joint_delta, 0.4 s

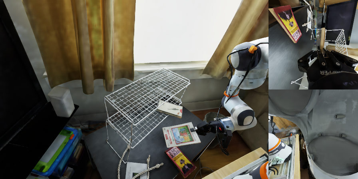R joints -22 66 -23 -116 77 87 -96, 346 -93 194, 30 90 -31, 8 30 95, 12. Camera 47 461 868, 72 -32 -62, -36 -93 7

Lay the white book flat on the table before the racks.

R458588521628549507564488
